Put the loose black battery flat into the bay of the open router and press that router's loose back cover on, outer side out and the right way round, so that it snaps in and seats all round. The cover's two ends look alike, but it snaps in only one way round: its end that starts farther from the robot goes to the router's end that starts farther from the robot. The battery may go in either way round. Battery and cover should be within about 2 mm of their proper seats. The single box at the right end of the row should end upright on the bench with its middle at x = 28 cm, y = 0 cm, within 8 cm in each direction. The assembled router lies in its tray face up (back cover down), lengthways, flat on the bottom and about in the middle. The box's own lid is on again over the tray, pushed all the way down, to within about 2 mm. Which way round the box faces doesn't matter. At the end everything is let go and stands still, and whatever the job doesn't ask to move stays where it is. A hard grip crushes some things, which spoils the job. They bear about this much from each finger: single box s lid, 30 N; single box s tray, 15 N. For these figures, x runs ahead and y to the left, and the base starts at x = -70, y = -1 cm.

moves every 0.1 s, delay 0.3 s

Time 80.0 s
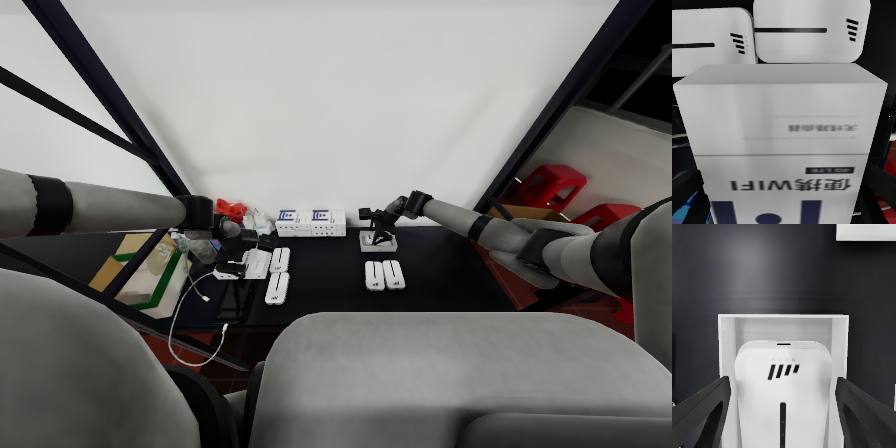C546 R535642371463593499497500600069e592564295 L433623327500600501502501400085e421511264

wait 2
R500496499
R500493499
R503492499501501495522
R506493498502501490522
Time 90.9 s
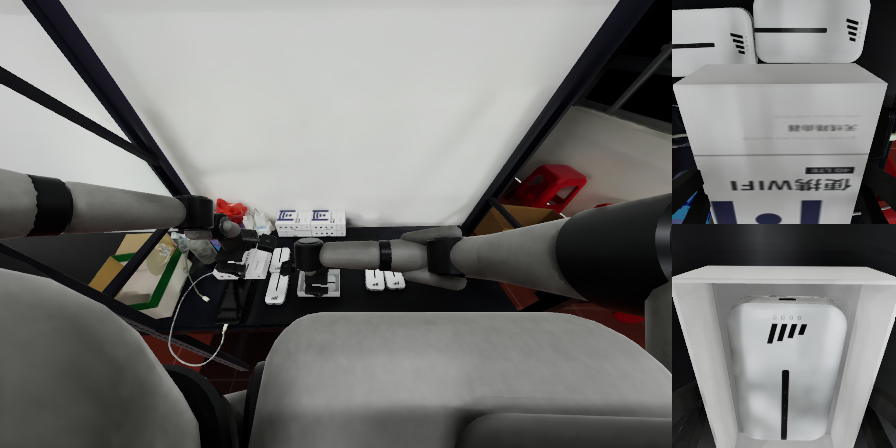C546 R486648325501600500498500600089e555572301 L433623328500600501502501400085e421511264

R540477501
R549478501
R557482501 L507499500
R560485501 L515500498501500500500
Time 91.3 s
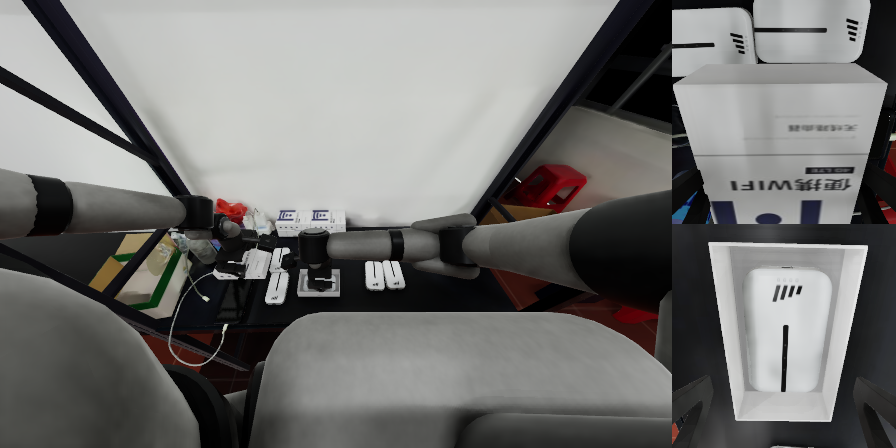C546 R490637325500600501496499600089e562567303 L433623328500600501502501400085e421511264

R561490500 L531500497503501499500
R560492499e550470482 L544500495504501497500
R561494499e547467478 L552499495504501497500
R561492504 L555499495505501497500
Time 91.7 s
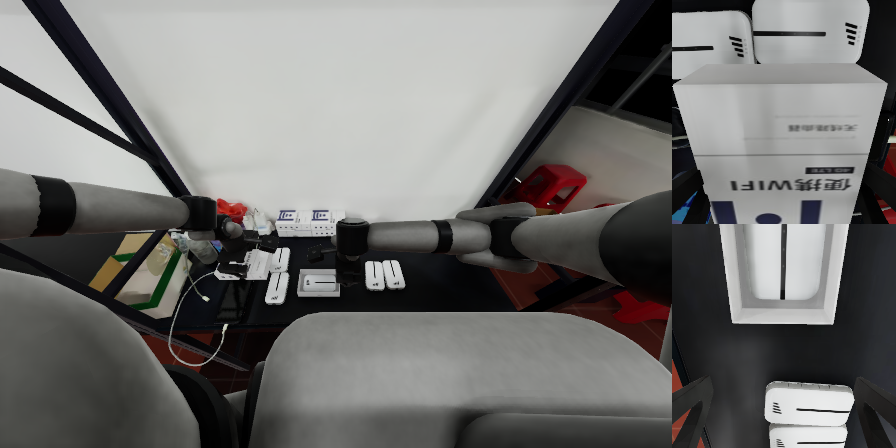C546 R511630326500600501497499600089e580558301 L435624327499600501502501400085e422511265

R560493504 L558500494505501497500
R558493501 L557501493504500497500
R550494500 L556502493504500497500
R543494500 L557501495504501496500
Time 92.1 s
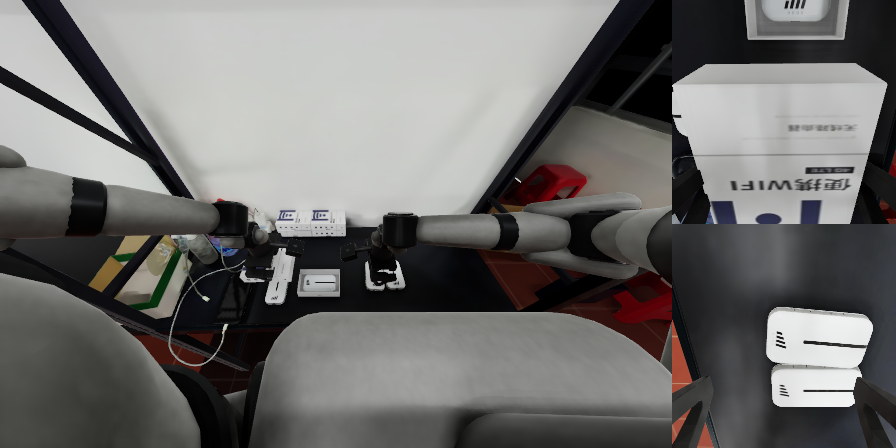C546 R533628325501600500497500600089e599547292 L455624325502600508502508400085e423512269

R532495499 L548505493503501497500e505524522
R524495499 L539509493502501498500e505526520
R514496500 L523515494
R505497500e499490499 L514519495
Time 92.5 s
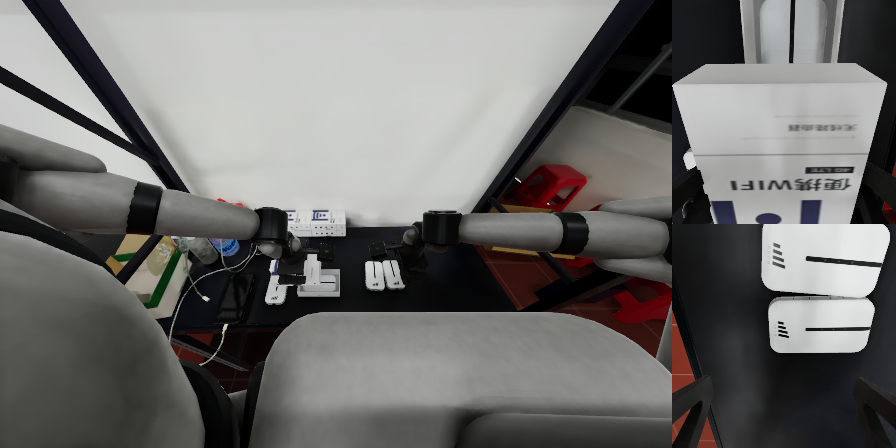C546 R551627326501600500498500600089e609538282 L475625324506599514502514401085e425518277

R499498499e498492502 L505511500
L501503501
L501498502
R501501498 L501497502
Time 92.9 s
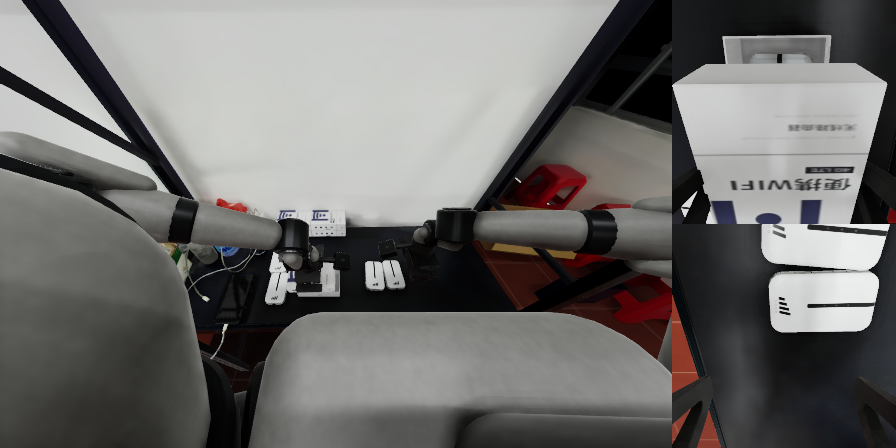C546 R556625326501600500498500600089e612534279 L484631321508599515501515401085e427526283

R501501498 L500497503
L500498502
L500498501
hold
hold
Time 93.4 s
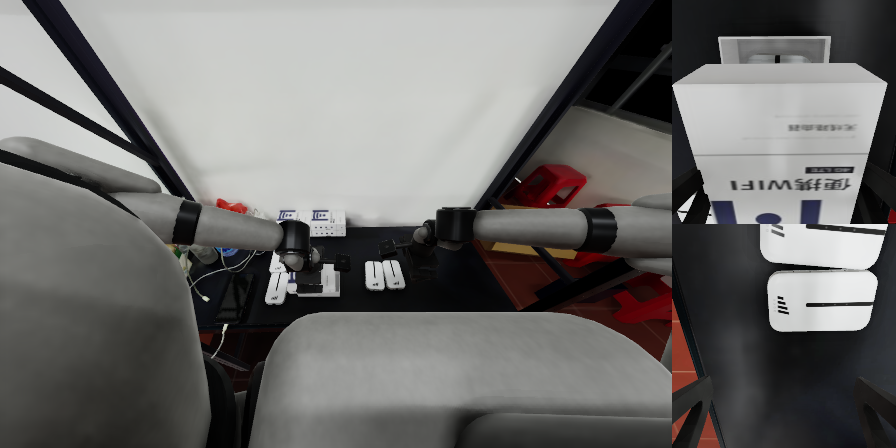C546 R556625326501600500498500600089e611533279 L484632321507599515502515401085e427527283

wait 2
L501503500501500499500
L502507500
L502510500
L503511499
L504509500
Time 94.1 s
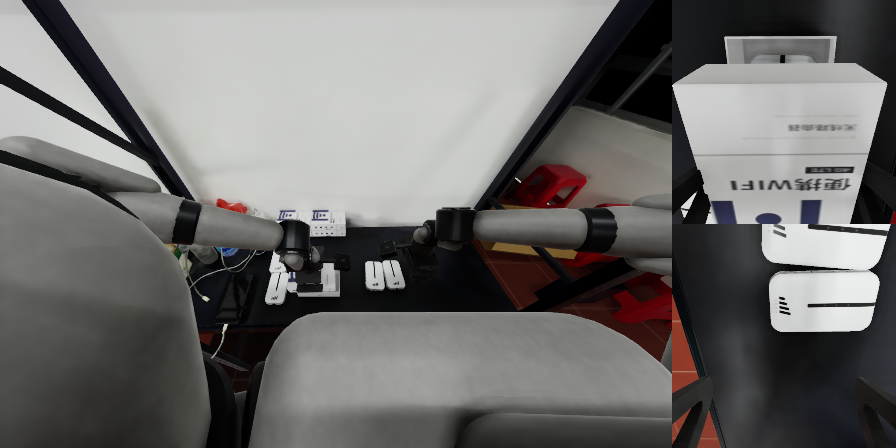C546 R556625326501600500498500600089e611533279 L484632322507598516502516401085e427527284

L505510499
L506506501
L507503503
L507500505
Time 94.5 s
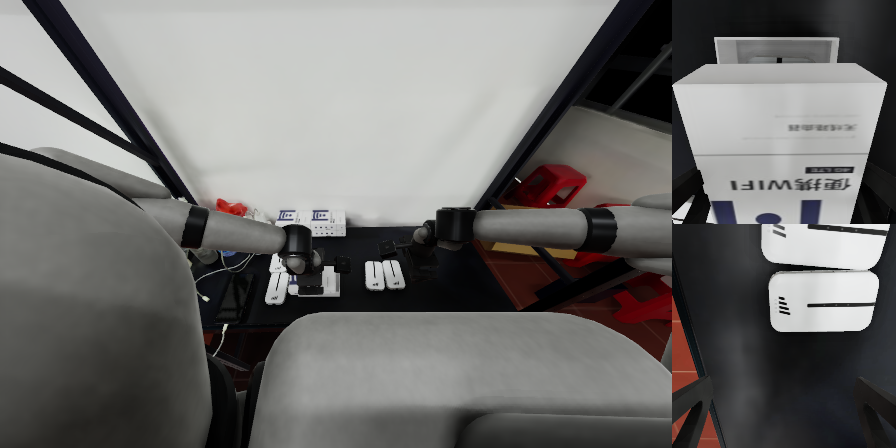C546 R556625326501600500498500600089e611533279 L485636322507598516503516401085e428530285

L506501504
L505502503
L506501504
L506501503
